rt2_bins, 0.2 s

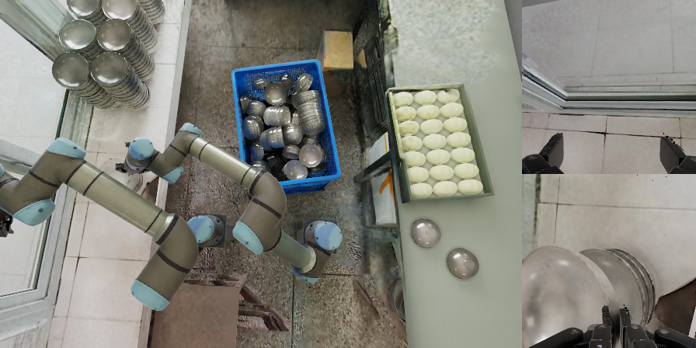R 221 576 156, -9 52 -85, 13 -84 -53, 9. L -2 781 434, -30 44 -85, 95 9 -29, 87. Camera -26 -24 1314, 22 4 -97, 5 -100 -3

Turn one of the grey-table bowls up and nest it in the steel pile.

0 129 127 128 127 128 128 255 128 128 128 128 128 128 0
